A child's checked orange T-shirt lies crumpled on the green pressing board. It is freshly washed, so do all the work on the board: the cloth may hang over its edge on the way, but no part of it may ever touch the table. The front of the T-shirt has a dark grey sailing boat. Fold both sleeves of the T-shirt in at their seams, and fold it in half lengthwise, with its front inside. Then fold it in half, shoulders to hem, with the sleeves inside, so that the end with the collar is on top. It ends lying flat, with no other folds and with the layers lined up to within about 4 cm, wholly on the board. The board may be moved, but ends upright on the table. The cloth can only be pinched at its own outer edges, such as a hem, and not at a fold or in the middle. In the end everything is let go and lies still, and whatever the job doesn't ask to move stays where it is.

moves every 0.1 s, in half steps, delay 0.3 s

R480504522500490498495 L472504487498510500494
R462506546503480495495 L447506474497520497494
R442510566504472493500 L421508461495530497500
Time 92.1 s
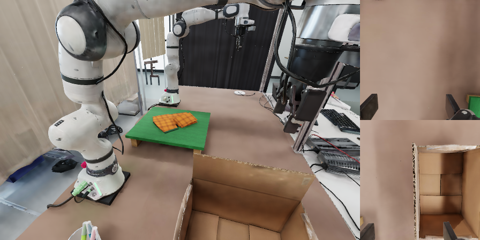C529 R564546327495600503473502404088e456497359 L622529580506600497482498402088e509489621

R444506560504476493500 L426506467495526495500
R434506566504474491494 L420506467494528492495
R429508569505472489494 L416508466492530492495
R423514577505468487495 L407512462492534492500
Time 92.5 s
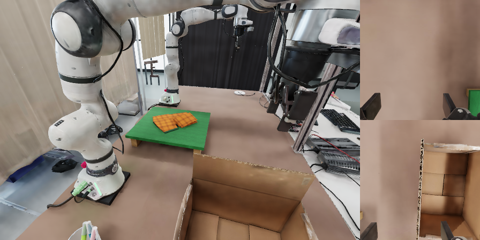C529 R562547332495600504481503402083e452494361 L617530577505600496474497403082e505488622

R435514562503474488500 L423512470491526494500
R430514565503474488495 L421512470492526492495
R429516569505472489495 L418514467492530492495
R425518576505468487500 L411516461492534492500
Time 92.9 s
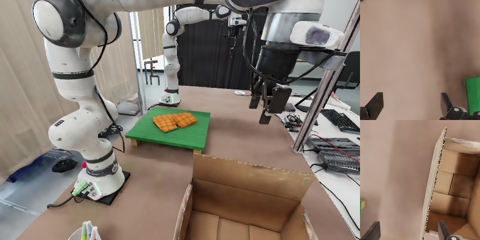C529 R554547341498600506495506400077e441490365 L606531571506600493460496408077e495486624

R437514560505476489500 L427512469491526494500
R435512562503474486494 L425512469491526494494
R434512566505472487494 L422512468492530492494
R430514573506468485500 L413514461490534491495
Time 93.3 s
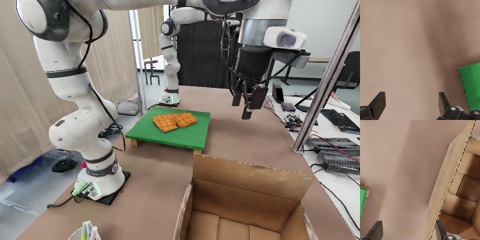C529 R546549350500600508509508401072e430487370 L595532566506599489448494415072e485486626

R442512559505476487500 L428512467492526492500
R439512561503474486495 L426510467492528492495
R436512564503472486495 L422510466492530492495
R432514573506468485500 L413512459489534493500
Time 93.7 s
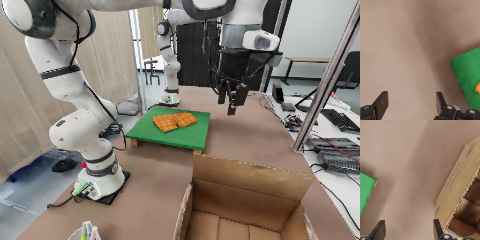C529 R538550359502599510523509403066e419486373 L584533561506599486436493423066e478487629

R444512560505476487500 L430512468491526494500
R442510559504474484495 L428512467491526494494
R441512563504472484495 L424512466490528491494
R434512572506468485500 L415512460490532491500
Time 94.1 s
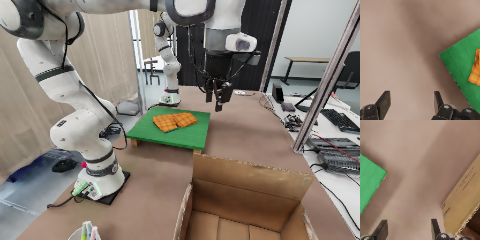C529 R530551368503599513536511407060e409486376 L573535556505598483426492434061e471488632

R446510558505476487500 L432510468491526494500
R445510560506474485494 L430512468491528494495
R443512564506472485494 L426514465489530493495
R437514571506468483500 L418518458489534493500
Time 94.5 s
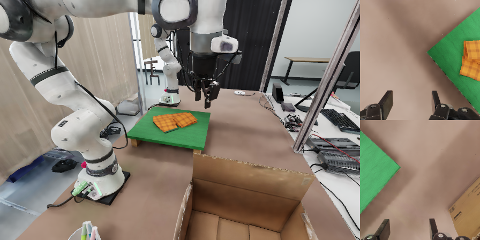C529 R522553377505599515549511413055e400488377 L563536551504598480417492445055e465489636

R448512557504476484500 L434514467489526493500
R448512557504476484495 L432518468489526493495
R445512560506472485495 L428522465489528493495
R439514569508468484500 L419528461489532493500
